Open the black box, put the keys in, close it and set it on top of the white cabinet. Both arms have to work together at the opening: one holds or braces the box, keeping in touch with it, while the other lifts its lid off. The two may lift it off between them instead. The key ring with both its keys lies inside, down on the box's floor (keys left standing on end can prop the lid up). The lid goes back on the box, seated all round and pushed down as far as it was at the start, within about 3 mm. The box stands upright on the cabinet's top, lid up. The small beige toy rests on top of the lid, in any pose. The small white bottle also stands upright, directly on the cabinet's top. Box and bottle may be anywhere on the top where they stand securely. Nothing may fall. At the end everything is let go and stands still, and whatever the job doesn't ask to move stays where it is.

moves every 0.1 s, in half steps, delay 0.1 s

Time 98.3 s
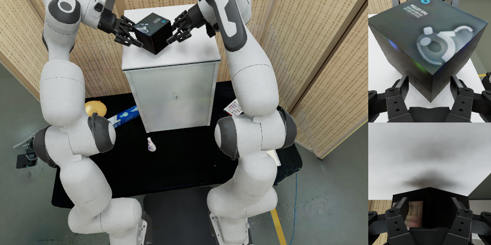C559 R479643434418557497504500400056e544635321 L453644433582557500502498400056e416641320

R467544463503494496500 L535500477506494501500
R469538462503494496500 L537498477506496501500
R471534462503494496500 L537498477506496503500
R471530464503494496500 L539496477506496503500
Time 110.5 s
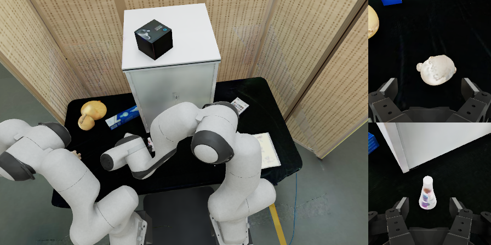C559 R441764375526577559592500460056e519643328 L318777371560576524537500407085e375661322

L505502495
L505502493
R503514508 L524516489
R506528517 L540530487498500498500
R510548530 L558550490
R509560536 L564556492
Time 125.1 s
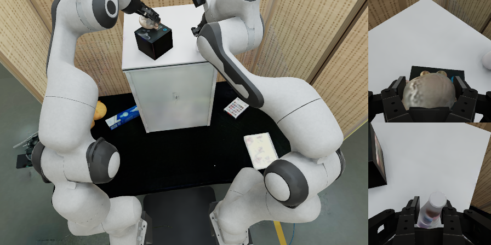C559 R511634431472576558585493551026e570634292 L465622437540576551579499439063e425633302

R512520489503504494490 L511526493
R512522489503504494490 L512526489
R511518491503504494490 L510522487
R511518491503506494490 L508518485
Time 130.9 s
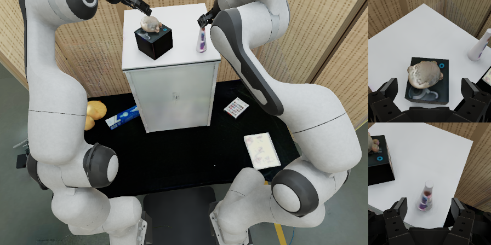C559 R518615419474575561586490549060e573635288 L459605424539576552579502438084e425633299

R491498505 L493500519
R491498505 L496498518
R491498505 L496496516
R491498505 L496496514
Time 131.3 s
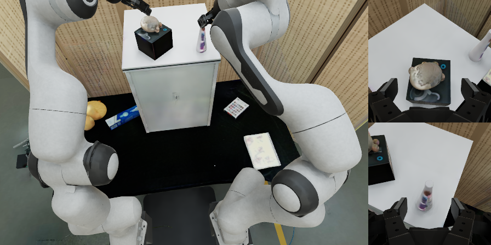C559 R518615419474575561586490550060e572635288 L459606425539576552579501438084e424633300

R491496505 L496496516
R493494507 L496498516
R495496505 L496498516
R497498504 L496498516
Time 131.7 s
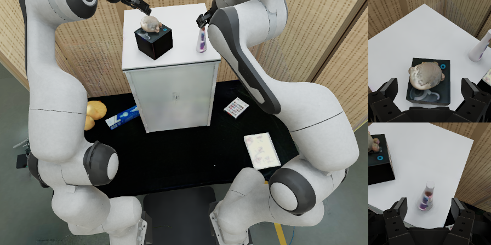C559 R516614420475576560586489549060e571634289 L459605425539576552579501438084e424633300

L496498516
L496498516
R504498499 L496500516
R504500499 L496496516
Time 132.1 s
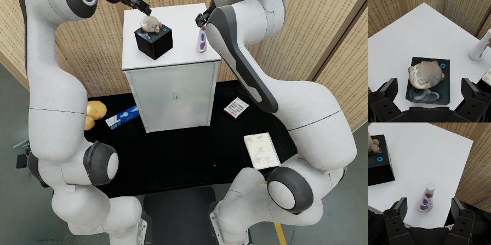C559 R516614420476576560586489549060e570634289 L459607425540577550579499439084e424633301

L496490514
L497482508
L498480502
L496482499
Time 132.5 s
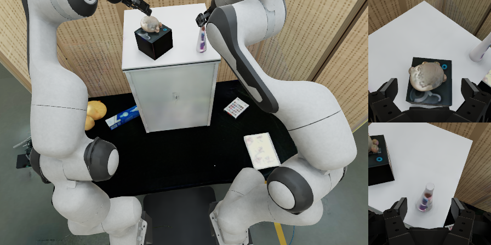C559 R517614420476576560587489549060e570634289 L459607427540577550579498439084e424634303

L494486501
L494490501
L494490501
L494492503
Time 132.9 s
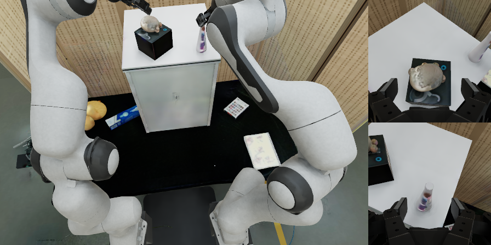C559 R517614420476576560587489549060e570634289 L459606426540577550579499439084e424634304

L494492503
L494492503
L496490501
L496490501
L496492501
L496494501
L496494501
L496494501
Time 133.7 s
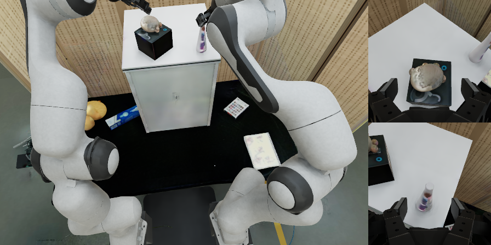C559 R517614420475576560587489549060e570634289 L459606426540577550579499439084e424634304

L496494501
L496494501
L498496502
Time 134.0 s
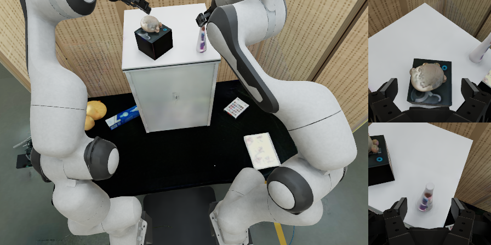C559 R517614420475576560587489549060e570634289 L459606426540577550579499439084e424634304

done
